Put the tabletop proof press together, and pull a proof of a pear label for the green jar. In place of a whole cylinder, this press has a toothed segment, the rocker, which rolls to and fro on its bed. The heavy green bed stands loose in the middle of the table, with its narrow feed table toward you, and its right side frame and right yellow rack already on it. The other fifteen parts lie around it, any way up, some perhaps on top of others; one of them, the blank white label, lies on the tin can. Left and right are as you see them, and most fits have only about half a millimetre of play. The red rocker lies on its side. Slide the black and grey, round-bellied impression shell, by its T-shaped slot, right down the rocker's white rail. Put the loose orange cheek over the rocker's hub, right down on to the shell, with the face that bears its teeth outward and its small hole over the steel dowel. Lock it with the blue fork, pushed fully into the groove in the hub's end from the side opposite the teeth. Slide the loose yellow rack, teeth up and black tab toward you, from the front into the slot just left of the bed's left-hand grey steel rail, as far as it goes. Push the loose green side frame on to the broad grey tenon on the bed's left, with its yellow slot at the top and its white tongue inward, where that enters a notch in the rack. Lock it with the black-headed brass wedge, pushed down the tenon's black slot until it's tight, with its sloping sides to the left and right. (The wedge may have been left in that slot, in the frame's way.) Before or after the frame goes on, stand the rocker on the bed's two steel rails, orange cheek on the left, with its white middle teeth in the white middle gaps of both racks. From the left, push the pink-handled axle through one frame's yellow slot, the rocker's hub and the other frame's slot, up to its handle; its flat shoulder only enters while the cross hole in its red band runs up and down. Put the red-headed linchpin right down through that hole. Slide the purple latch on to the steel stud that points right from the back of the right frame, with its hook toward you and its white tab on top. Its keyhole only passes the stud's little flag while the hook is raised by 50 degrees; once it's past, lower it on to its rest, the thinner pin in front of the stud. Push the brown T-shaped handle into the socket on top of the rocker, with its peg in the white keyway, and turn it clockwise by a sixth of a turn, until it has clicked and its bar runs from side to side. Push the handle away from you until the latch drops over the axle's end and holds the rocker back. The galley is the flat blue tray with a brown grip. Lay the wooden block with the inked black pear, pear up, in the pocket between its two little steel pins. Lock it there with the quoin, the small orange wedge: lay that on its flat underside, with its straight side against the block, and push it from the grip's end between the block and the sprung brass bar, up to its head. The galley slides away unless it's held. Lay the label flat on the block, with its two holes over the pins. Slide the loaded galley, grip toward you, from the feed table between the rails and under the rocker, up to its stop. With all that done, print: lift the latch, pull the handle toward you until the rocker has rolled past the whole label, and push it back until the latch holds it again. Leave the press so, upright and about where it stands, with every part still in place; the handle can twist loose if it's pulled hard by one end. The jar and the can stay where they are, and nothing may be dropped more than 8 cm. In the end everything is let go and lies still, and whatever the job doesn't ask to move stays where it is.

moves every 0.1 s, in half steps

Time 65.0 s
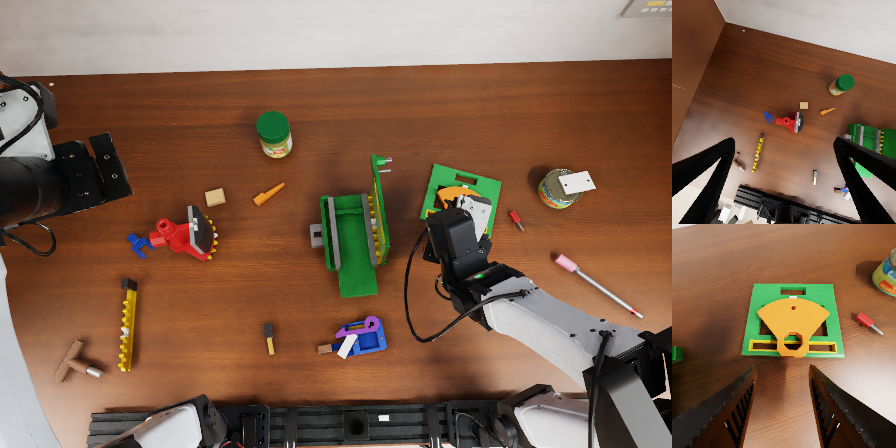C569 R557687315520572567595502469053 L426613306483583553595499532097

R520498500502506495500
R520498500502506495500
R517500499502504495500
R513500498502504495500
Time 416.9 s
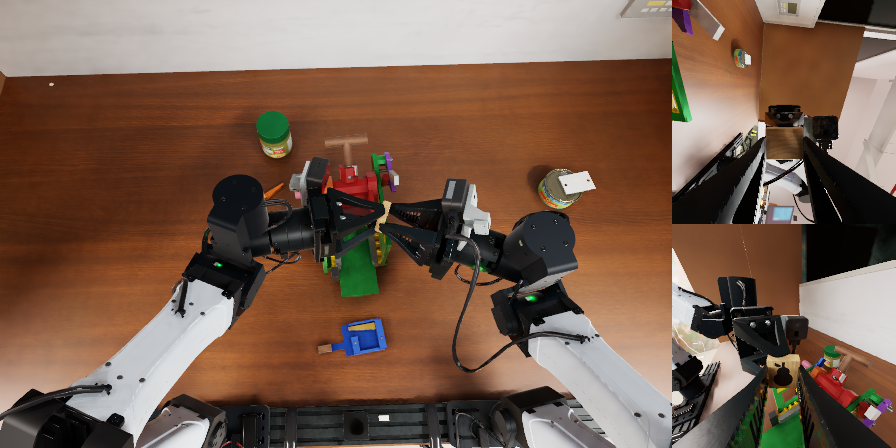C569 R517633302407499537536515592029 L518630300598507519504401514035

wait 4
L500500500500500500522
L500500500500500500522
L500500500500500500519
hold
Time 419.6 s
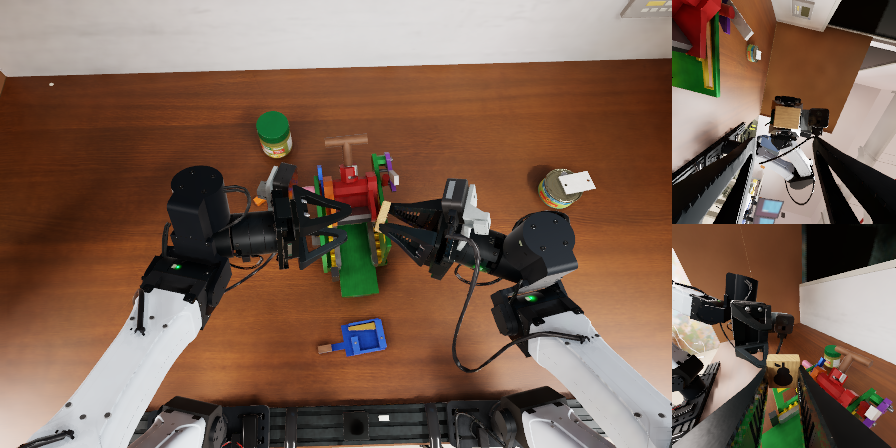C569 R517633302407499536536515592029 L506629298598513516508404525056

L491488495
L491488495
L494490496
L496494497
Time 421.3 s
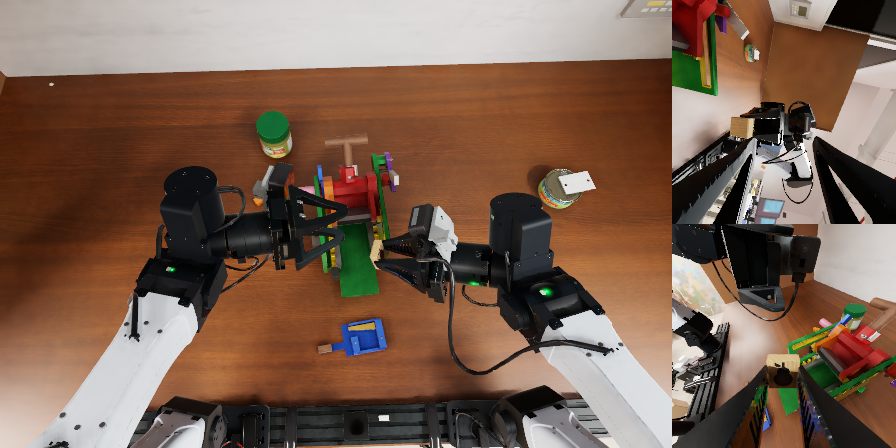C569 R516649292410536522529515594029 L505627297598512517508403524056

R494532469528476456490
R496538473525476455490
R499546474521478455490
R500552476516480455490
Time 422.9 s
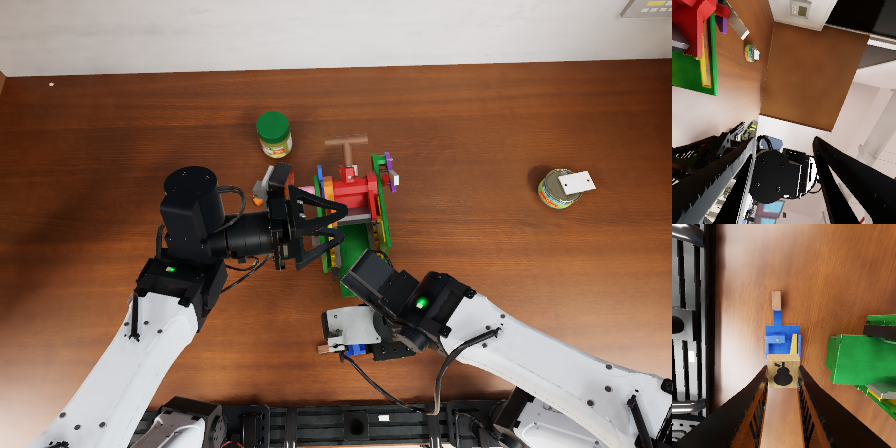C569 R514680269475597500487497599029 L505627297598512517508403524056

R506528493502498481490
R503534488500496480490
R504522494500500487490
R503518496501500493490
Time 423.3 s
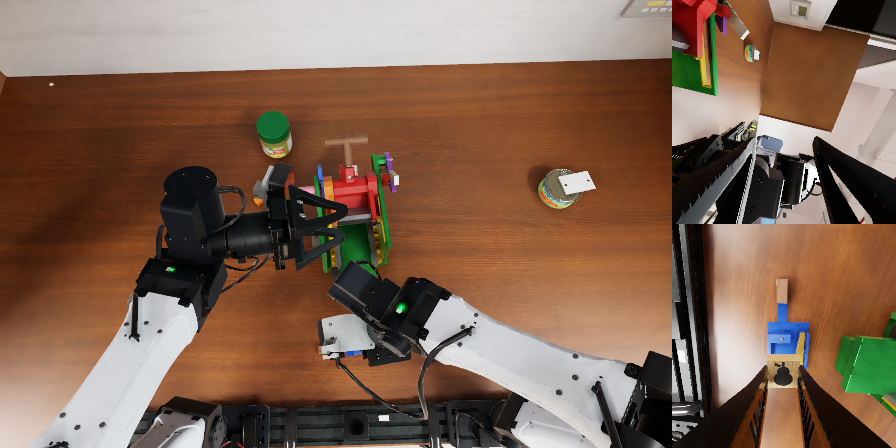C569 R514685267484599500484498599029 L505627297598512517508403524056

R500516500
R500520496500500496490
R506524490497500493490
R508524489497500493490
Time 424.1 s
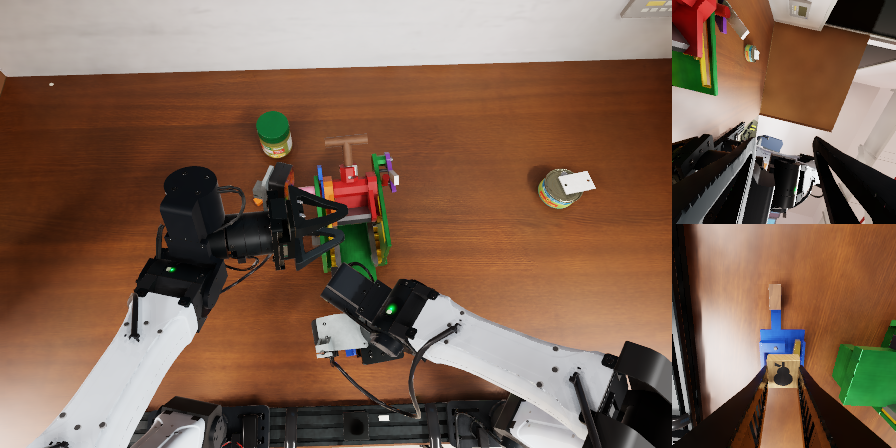C569 R512688268484599502484496599029 L505627297598512517508403524056

R517518485496500495490
R516518486496500495490
R516516486496500495490
R516514486496500495490
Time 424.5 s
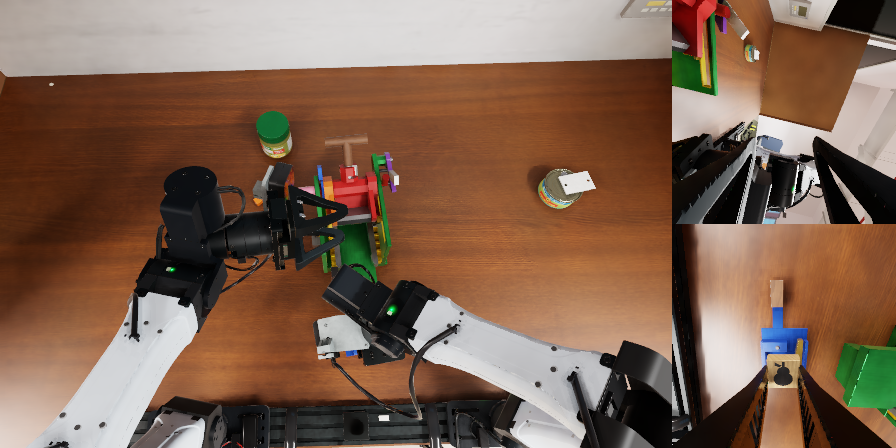C569 R513689268485599501484496599029 L505627297598512517508403524056

R512512488
R506506493
R503502496
hold
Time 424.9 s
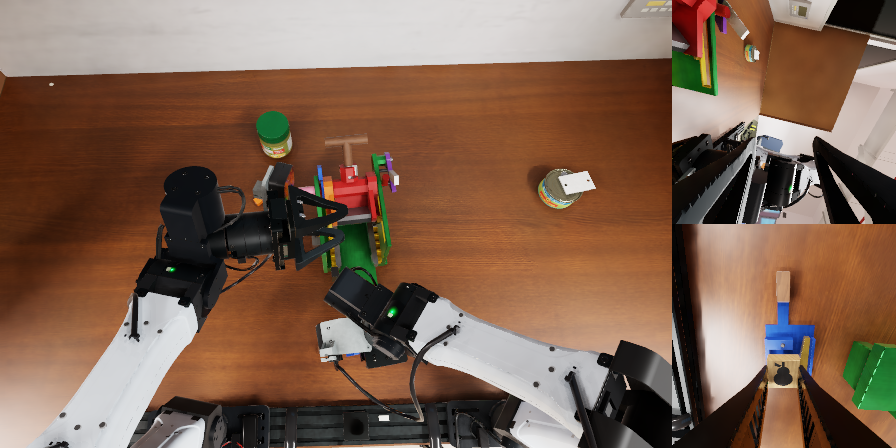C569 R514690267486599500484498599029 L505627297598512517508403524056

hold
R500502500
R497504499
R497508499
R497512499
R502510499
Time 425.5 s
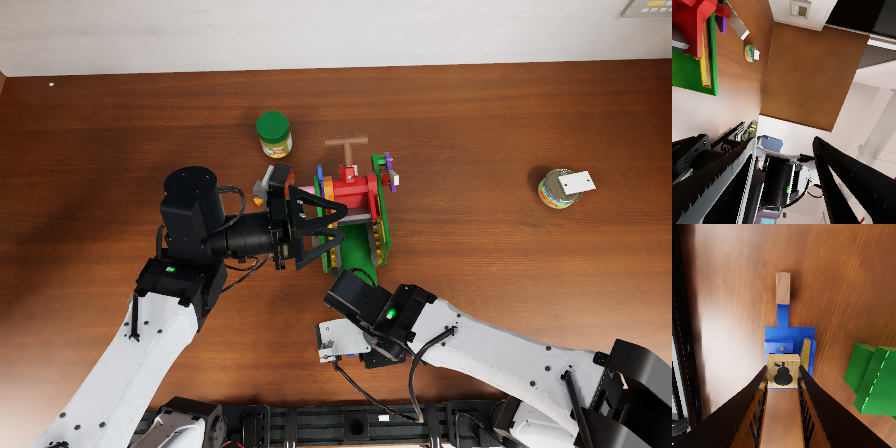C569 R514691267486599500484497599029 L505627297598512517508403524056

R502508499
R505504502
R508504503
R508502503
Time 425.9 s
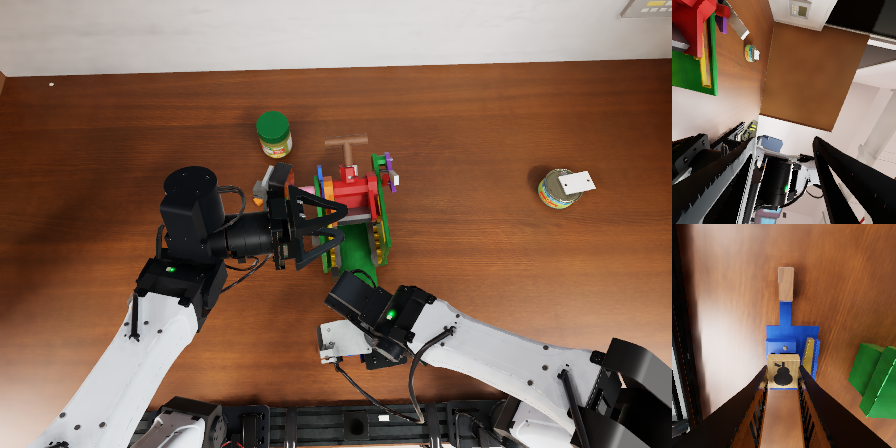C569 R515692266486599500484498599029 L505627297598512517508403524056

R507500506
R504500505502500495490
R503502505503500492490
R503502507504500489490
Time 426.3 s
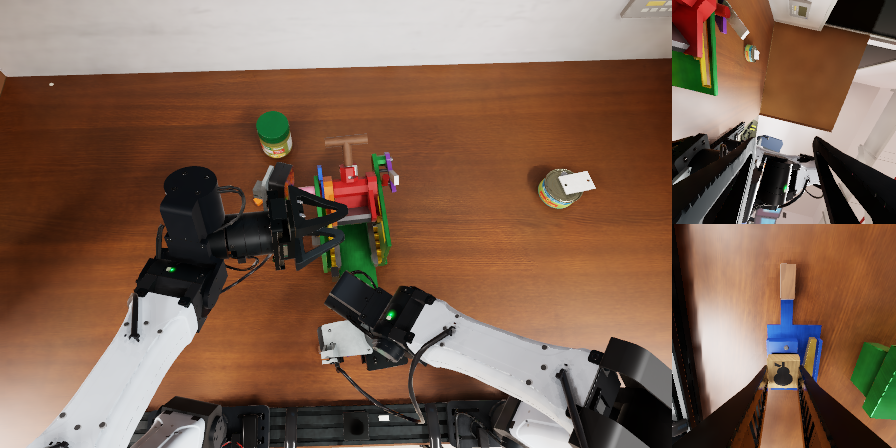C569 R515692266488599500484498599029 L505627297598512517508403524056

R501502506505500487490
R499502507503500488490
R500502509503502492490
R502502508
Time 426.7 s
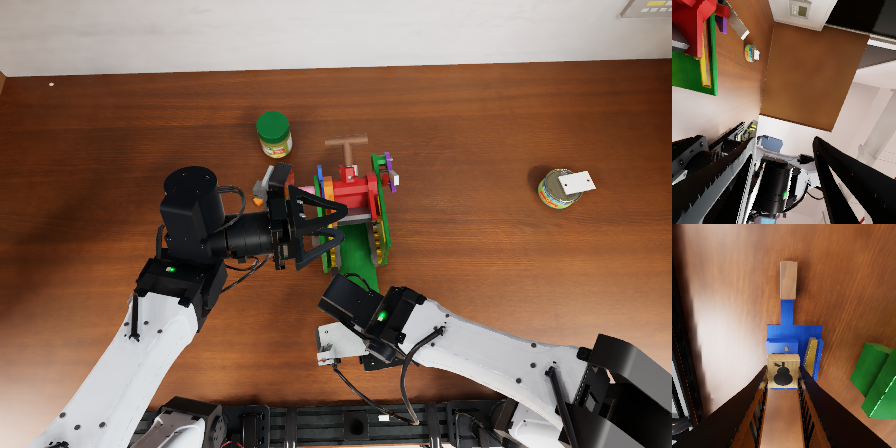C569 R515692266492600501484498599029 L505627297598512517508403524056

R501502506
R503502505
R501502506
R503502505
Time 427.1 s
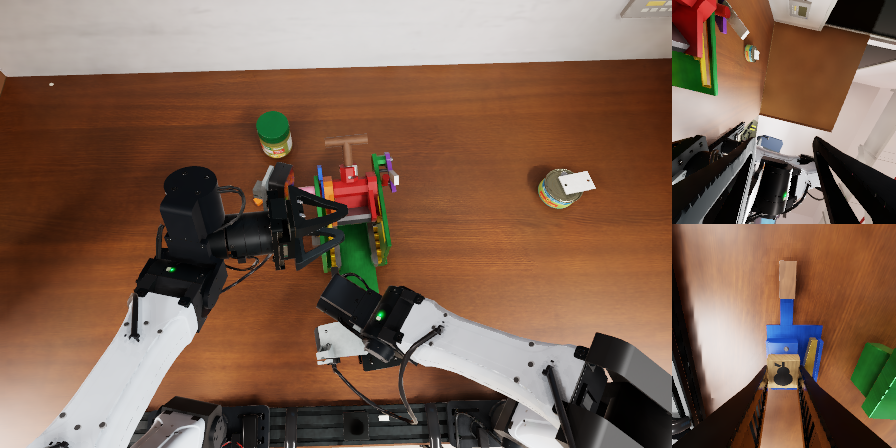C569 R515692266492600501484498599029 L505627297598512517508403524056

R503502505
R503502505
R503502505
R503502505
R503500505
R503500505
R501496506
R501492506504500500490
R499484507505500502490
R498476505504500505490
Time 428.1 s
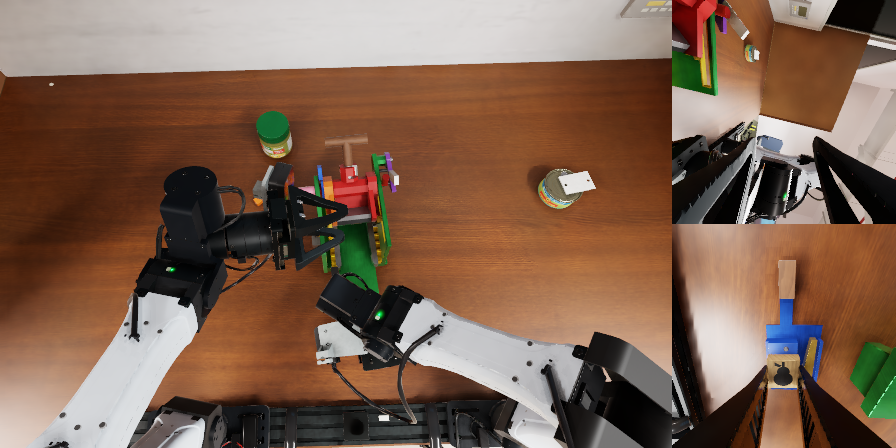C569 R515692266493600501484498599029 L505627297598512517508403524056

R495464504504500509490
R490452502502498514490
R483448501499498521490
R478450500497498521490
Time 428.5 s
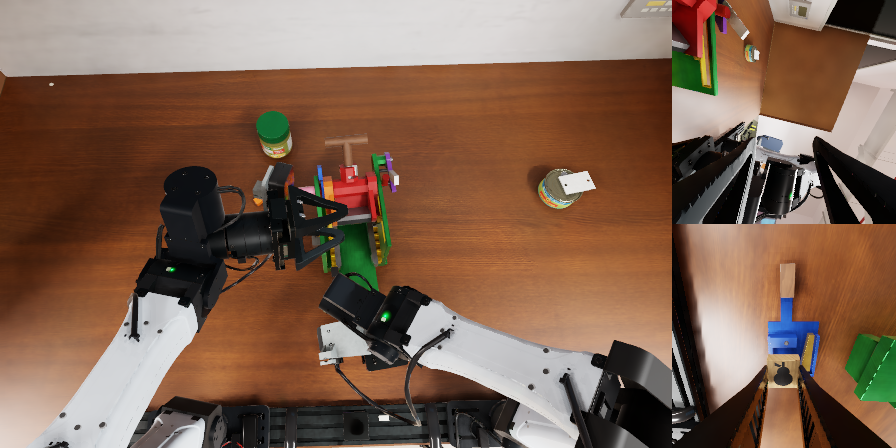C569 R516689267493600503484496599029 L505627297598512517508403524056

R478468500496496520490
R479482497495496518490
R482490495494496516490
R482494495496496515490
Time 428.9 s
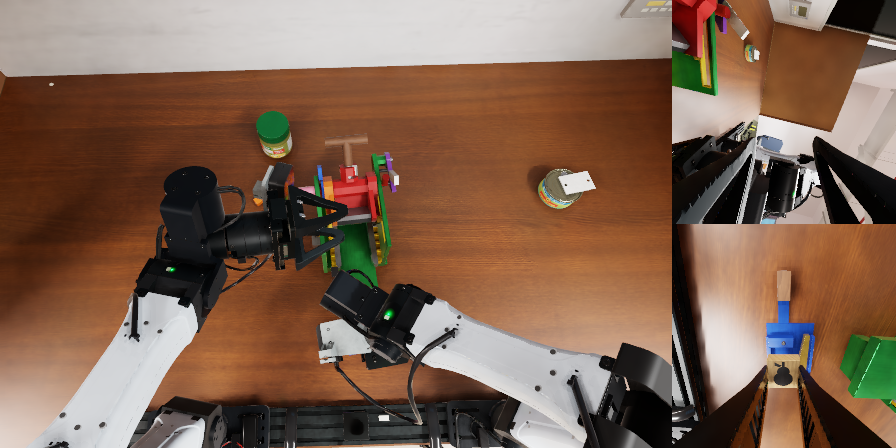C569 R515688267490599503484495599029 L505627297598512517508403524056

R486500493495498513490
R490506489494498510490
R496510486493498508490
R498508486493498508490
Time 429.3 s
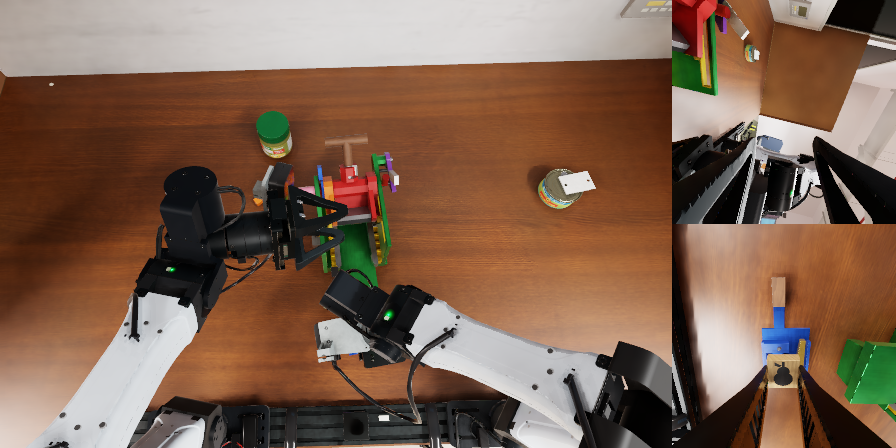C569 R514690268488599504484494598029 L505627297598512517508403524056

R498504486493498508490
R496500486493498508490
R494496487493498508490
R494496487493498508490
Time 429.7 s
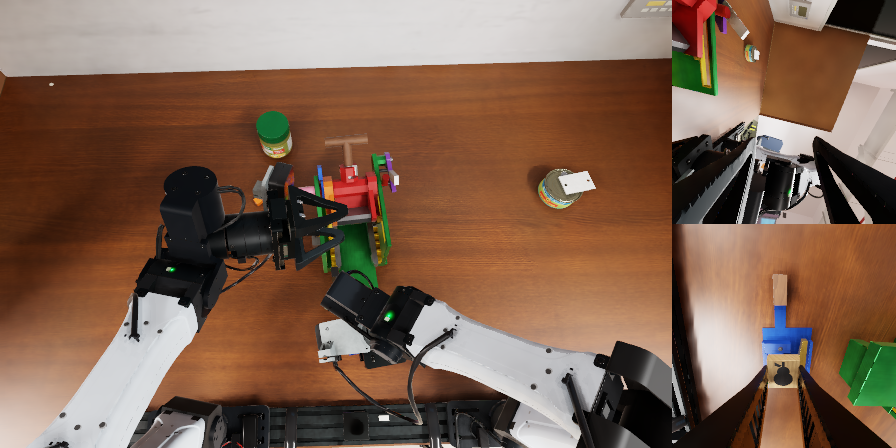C569 R514690268488599504484494598029 L505627297598512517508403524056

R494496487493498508490
R495496489493498508490
R495496494496498506490
R496494497
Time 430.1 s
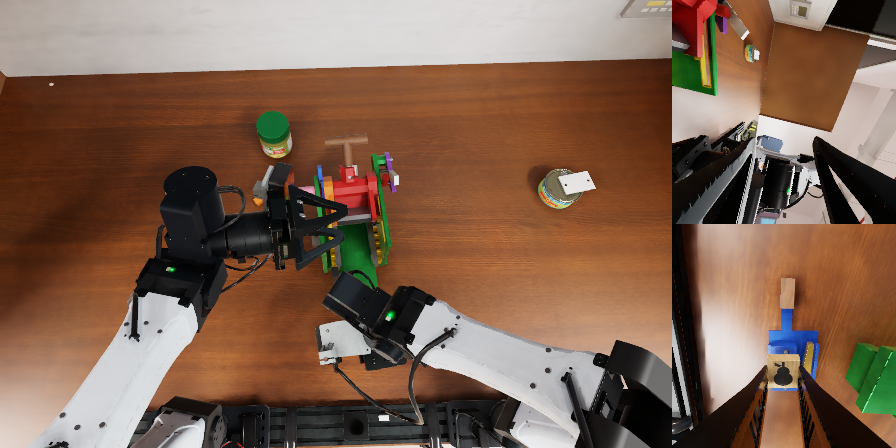C569 R514691266486599500483497599029 L505627297598512517508403524056

R497494499
R498494501
hold
hold
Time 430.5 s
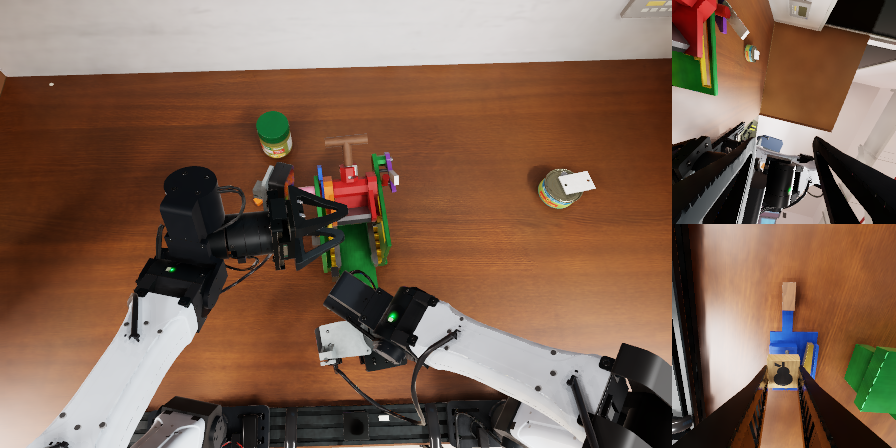C569 R514690266485599500483497598029 L505627297598512517508403524056

hold
R503500505
R505502506
R508502507
R508504507
R507502506
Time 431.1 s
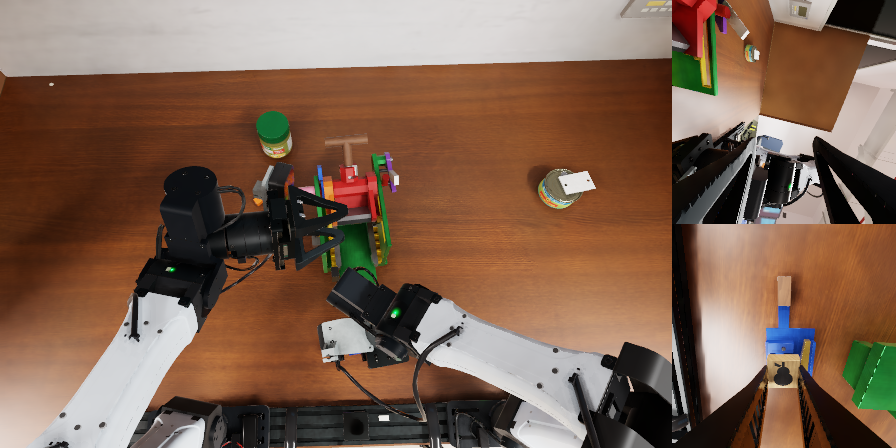C569 R515690267485599501483497599029 L505627297598512517508403524056

R504502503
hold
hold
hold
R502504499
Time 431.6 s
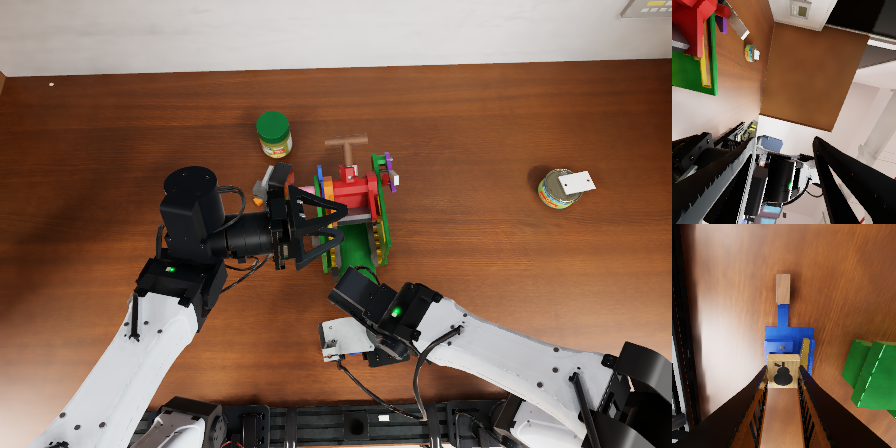C569 R515690267485599501483496598029 L505627297598512517508403524056

R500506500
R502508499
R500508500
R504508498
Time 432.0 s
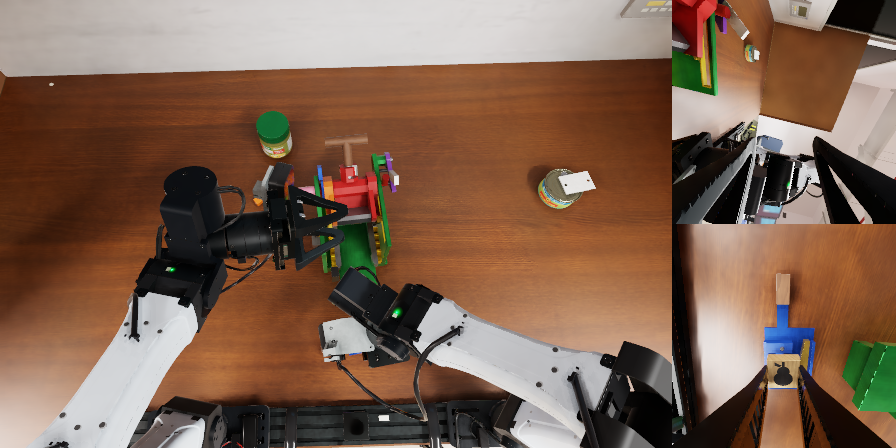C569 R515691267484599501483496598029 L505627297598512517508403524056

R504506500
R508506498
R509504500498500496490
R507504501
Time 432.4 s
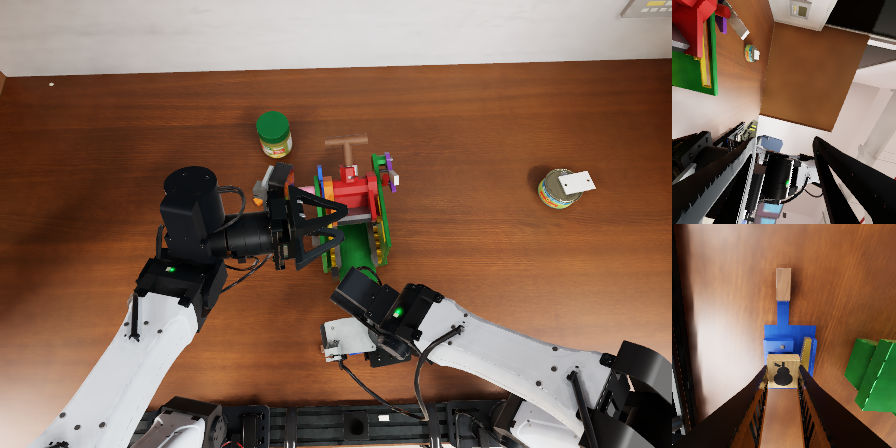C569 R516691268485599501483496598029 L505627297598512517508403524056

R507502501
R504504500499500494490
R504506498501500488490
R504508498502500486490
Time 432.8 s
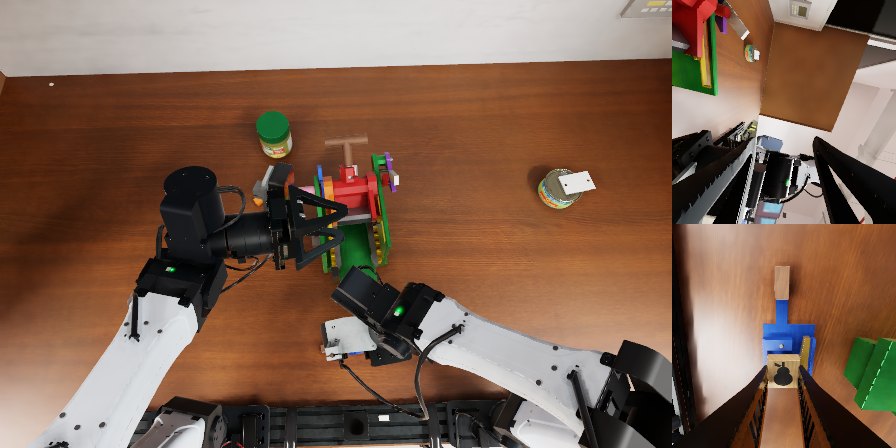C569 R516692268486599501483497598029 L505627297598512517508403524056

R502508504505502482490
R500504504505502487490
R497500508505504491490
R496500506504504494490
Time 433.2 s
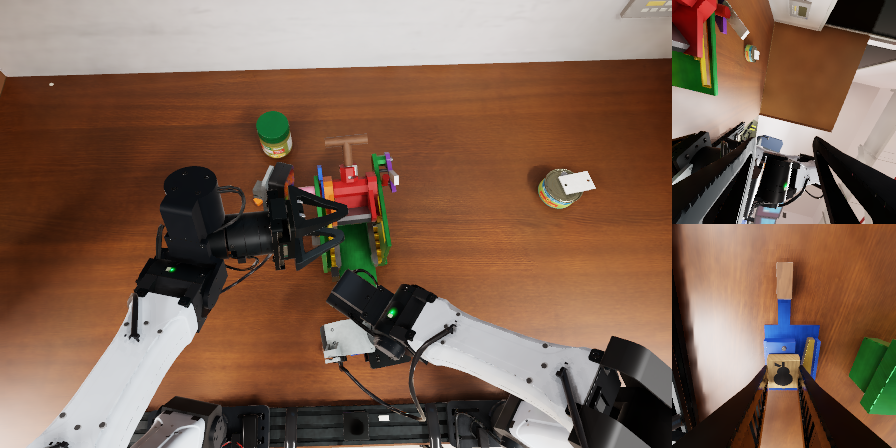C569 R517692267489599501482497598029 L505627297598512517508403524056

R496500506504502494490
R496500506504502494490
R496498506502502495490
R498498505
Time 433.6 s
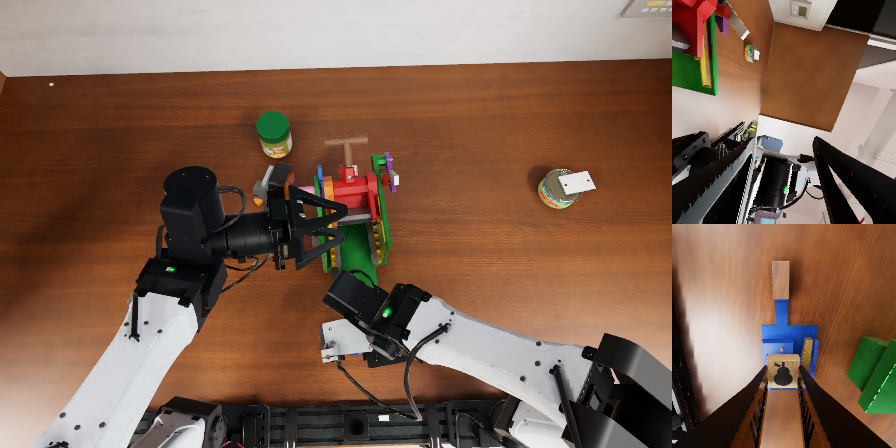C569 R516692268492600502483496598029 L505627297598512517508403524056

hold
hold
hold
hold
R497496499
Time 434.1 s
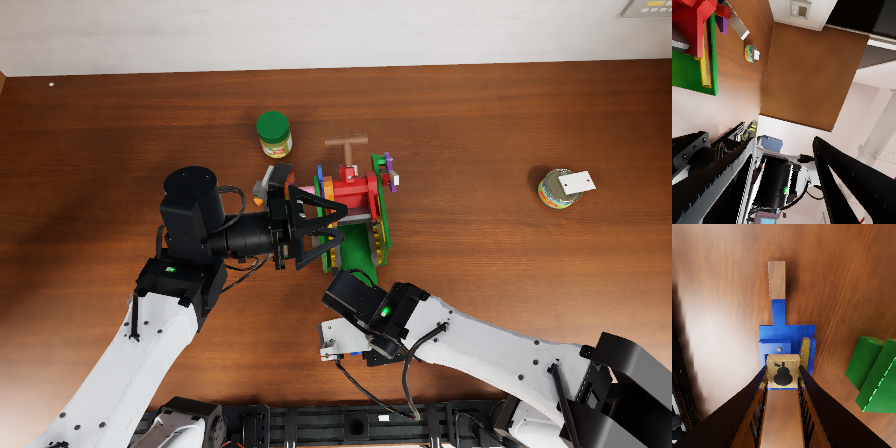C569 R516692268492600503483496599029 L505627297598512517508403524056

R497492499501500502490
R496484500503500505490
R496478502505500506490
R496466500502498510490
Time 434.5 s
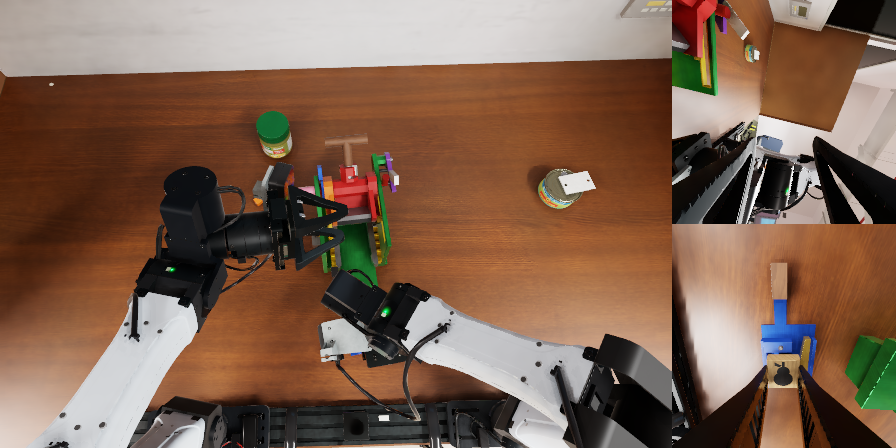C569 R517691268492600503483496599029 L505627297598512517508403524056

R494456501502498513490
R491458500499498516490
R490464498495496518490
R491484495493496514490
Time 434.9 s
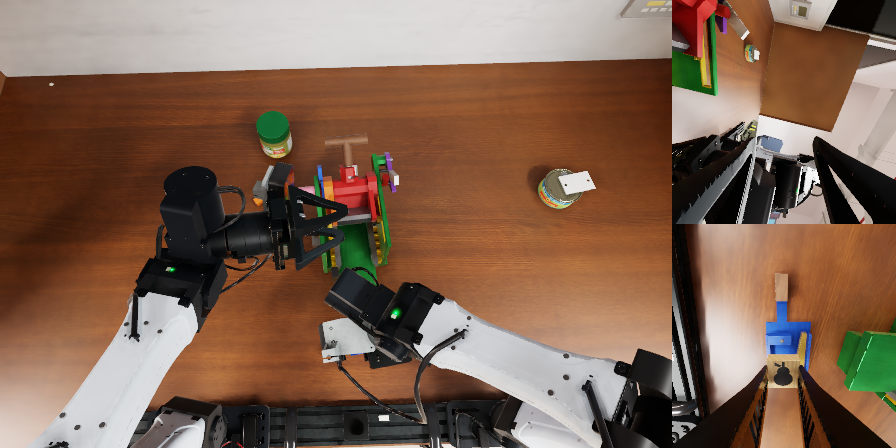C569 R516687267489599503483495598029 L505627297598512517508403524056

R492498497494496512490
R496506495495496509490
R496510497497496508490
R500516496496498506490
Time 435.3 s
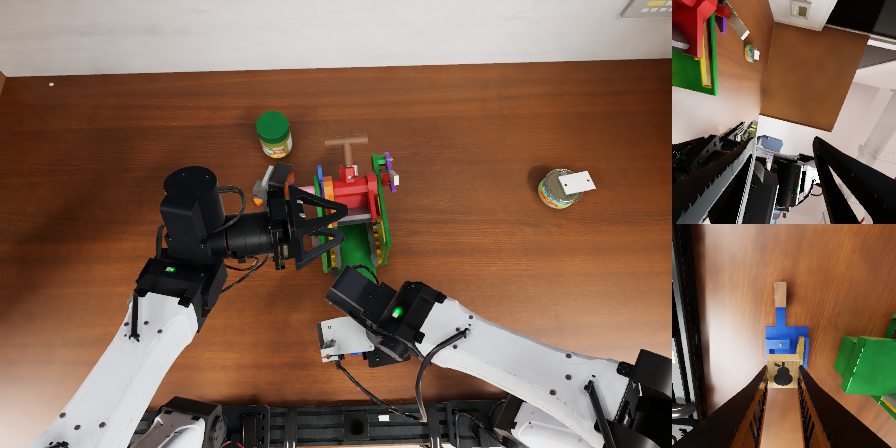C569 R515686268486599503482495598029 L505627297598512517508403524056

R506522493
R509526491494498501490
R511522490494498501490
R511518490494498501490
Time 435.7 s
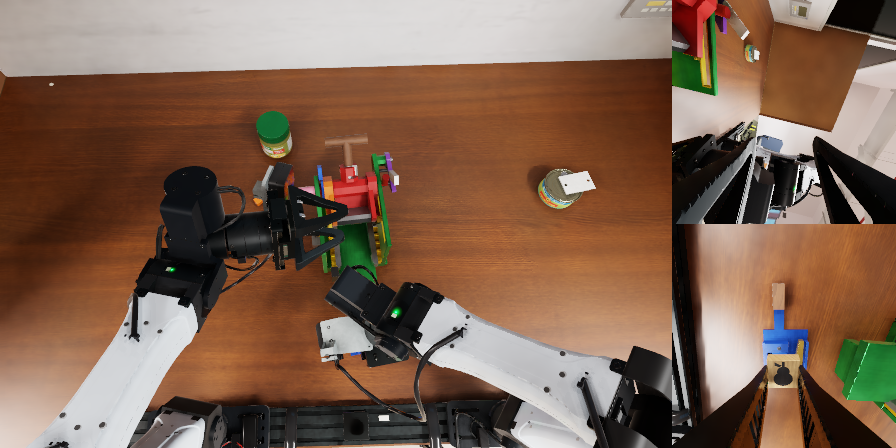C569 R514688268485599503482495598029 L505627297598512517508403524056

R511514490
R509514491
R509514491
R509514491
R507510492
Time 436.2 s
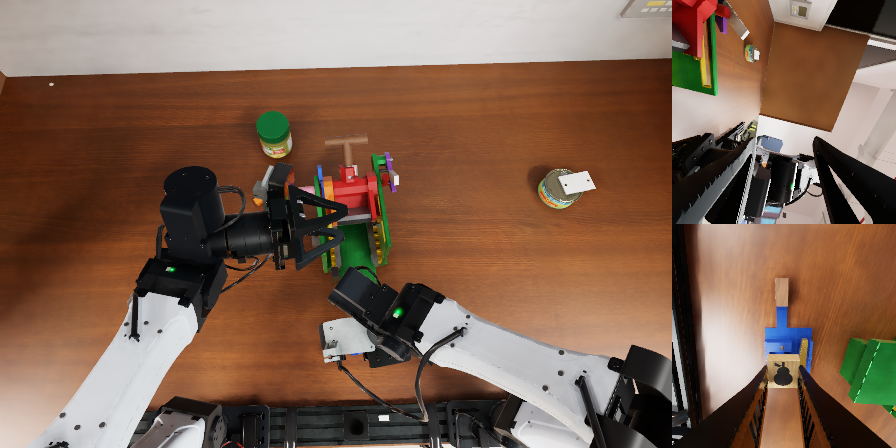C569 R515689267485599501482496598029 L505627297598512517508403524056

R505504496
hold
hold
hold
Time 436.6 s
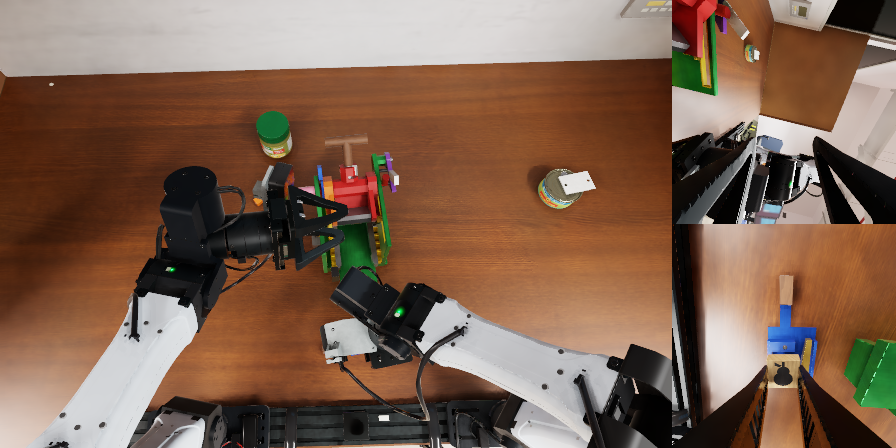C569 R516690267485599500481497598029 L505627297598512517508403524056

hold
hold
R499500503
R500502504
R500502504
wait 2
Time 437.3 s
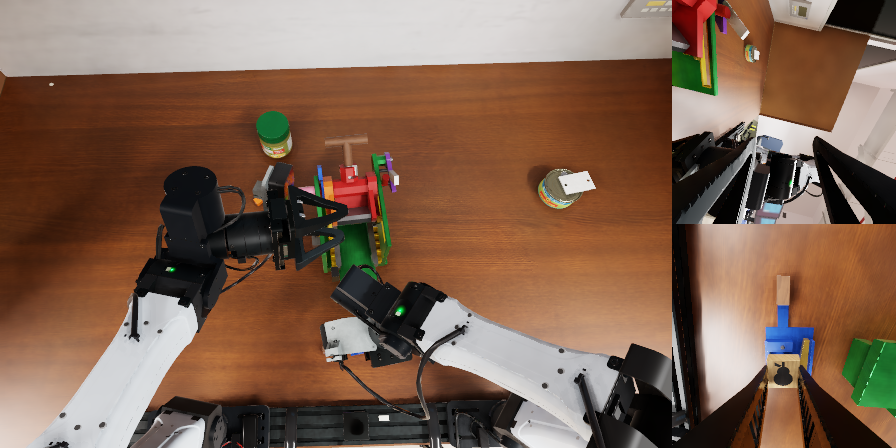C569 R516690267484599500482497598029 L505627297598512517508403524056

hold
R502506499
R502508499502500499490
R502510499
R502510499
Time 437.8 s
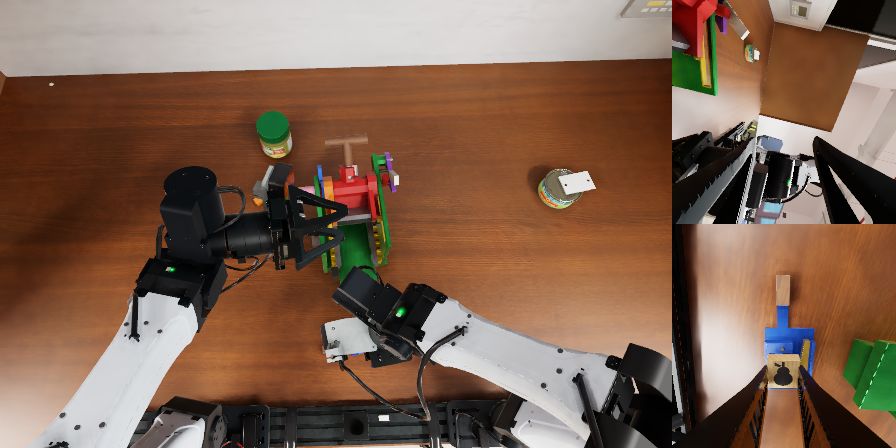C569 R515691267483599501482496598029 L505627297598512517508403524056

R504508500
R506506499
R509504500
R508502503
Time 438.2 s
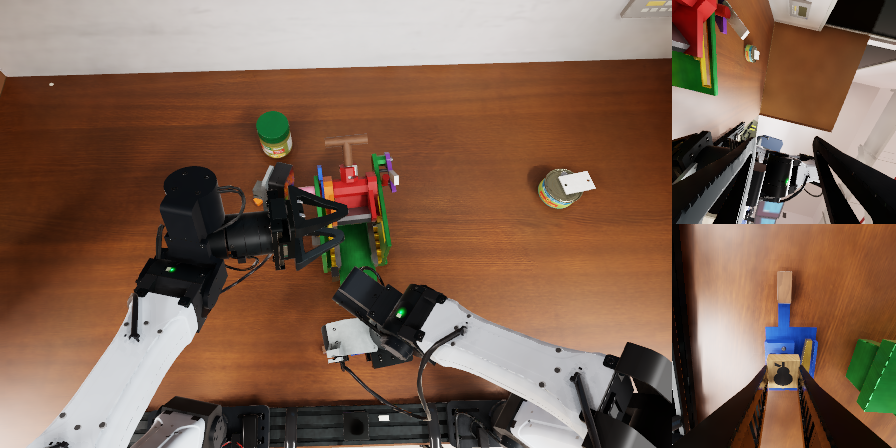C569 R516691267484599500482497598029 L505627297598512517508403524056

R508502503501500497490
R506500504
R505502502501500493490
R505504502503500488490
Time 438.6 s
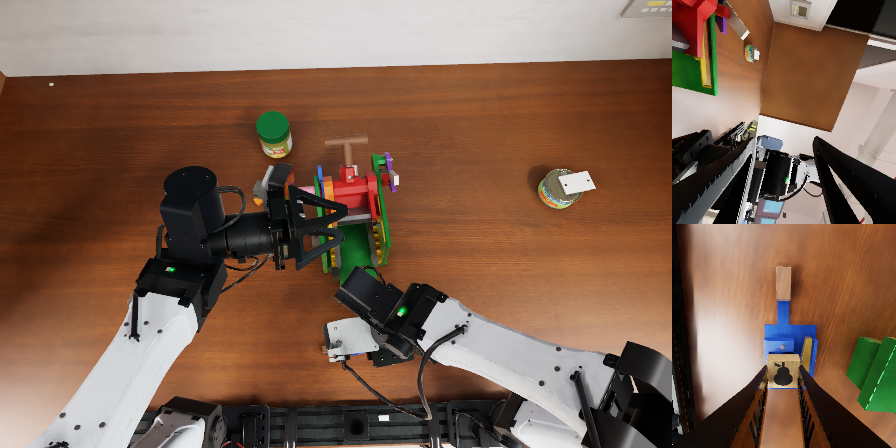C569 R517692267485599500482497598029 L505627297598512517508403524056

R504504503504500485490
R501500506508502485490
R495496509508502489490
R492492511508502494490
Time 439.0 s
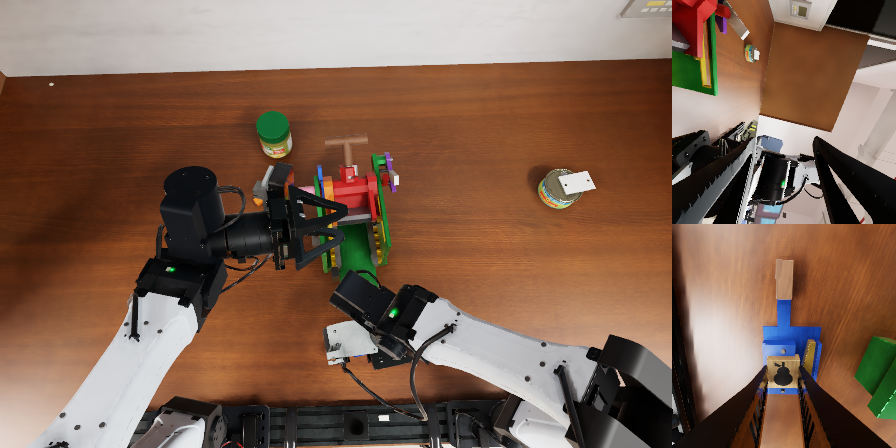C569 R518694267490599500481498598029 L505627297598512517508403524056

R494490510506502495490
R494490510506502495490
R494490510505502497490
R493492508
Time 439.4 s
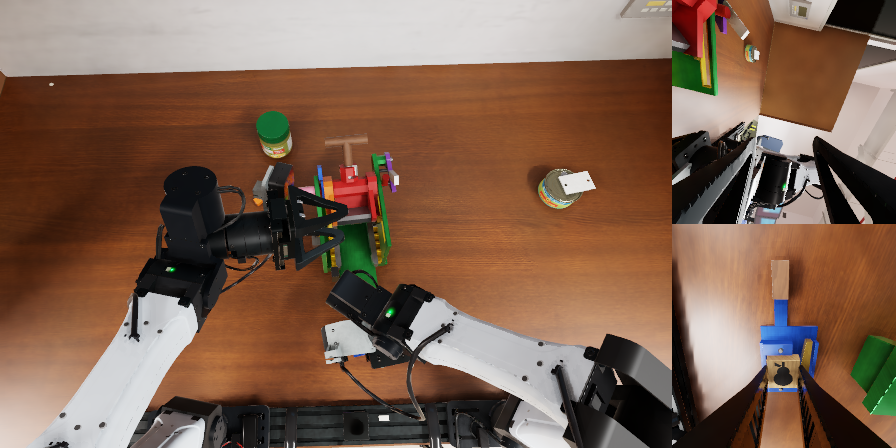C569 R517693267492600502481497598029 L505627297598512517508403524056

R495496504
R496496502
hold
hold
